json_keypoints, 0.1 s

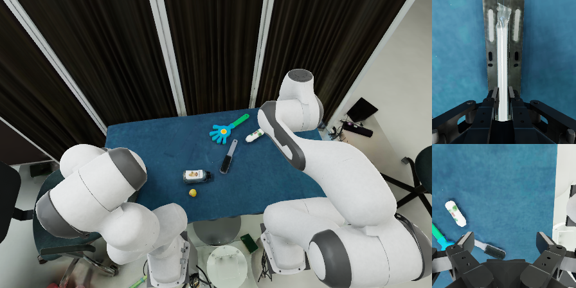R 327 -249 310, -1 -1 -100, -100 0 1, 85. L 268 420 67, 0 1 -100, -25 -97 -1, 13. Camera -176 36 1155, 50 -3 -86, -10 -100 -2
{"right": {"points": [327.6, -248.0, 430.0, 379.1, -248.9, 309.6, 274.2, -249.3, 310.5]}, "left": {"points": [267.9, 419.1, 186.9, 264.4, 404.0, 66.8, 272.6, 435.5, 67.0]}}

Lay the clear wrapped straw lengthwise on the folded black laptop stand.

{"left": {"points": [267.6, 419.8, 165.5, 263.7, 403.2, 45.6, 271.6, 434.8, 45.4]}}
